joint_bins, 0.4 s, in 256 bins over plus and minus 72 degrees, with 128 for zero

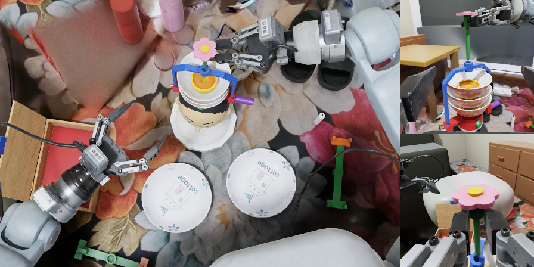R joints -48 56 19 103 28 -23 -65, 456 -28 513, 20 96 -20, 98 -21 0, 16. L joints 64 -15 13 -112 -55 -38 23, 371 99 469, 48 -87 9, -88 -48 0, 90. Camera 118 64 1436, 21 -5 -98, -24 -97 0

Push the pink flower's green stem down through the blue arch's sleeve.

127 128 127 127 128 130 128 0 128 128 128 128 128 128 128 228
